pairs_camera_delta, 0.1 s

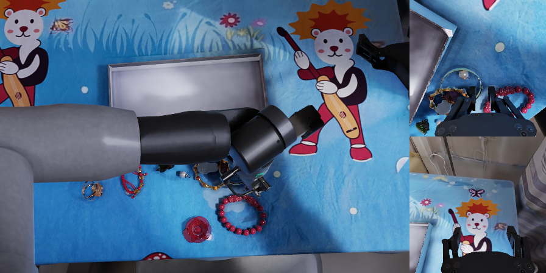R 287 -156 769, -10 -62 77, 99 -15 1, 72. L 74 79 897, 0 29 96, 59 78 -23, 19. Camera 906, 0 -29 -96

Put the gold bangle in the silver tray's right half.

L: position x=-2 y=+1 z=+6 rotation rx=+0.1 ry=+0.0 rz=+0.1 grip=-1
